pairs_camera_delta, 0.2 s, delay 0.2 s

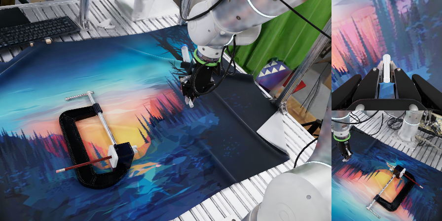R 86 -40 1129, -22 67 71, 94 -6 34, 11. Camera 815, 22 -66 -71

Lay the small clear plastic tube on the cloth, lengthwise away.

position x=-23 y=+25 z=-5 rotation rx=+3.7 ry=-11.8 rz=-12.3 grip=-11
